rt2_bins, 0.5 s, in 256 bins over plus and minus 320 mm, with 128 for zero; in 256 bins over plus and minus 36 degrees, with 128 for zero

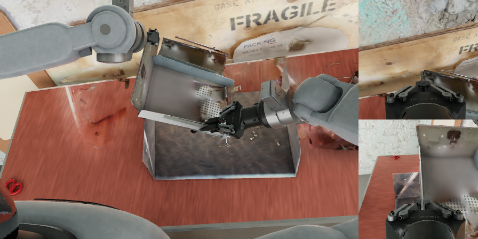R 389 -97 163, 7 87 -48, 100 -6 4, 7. L 623 52 260, 69 2 -72, -3 -100 -6, 2. Camera -5 -206 857, 50 21 -84, 11 -98 -18

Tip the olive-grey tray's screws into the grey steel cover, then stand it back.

0 129 156 156 76 134 144 255 124 171 137 76 134 144 255
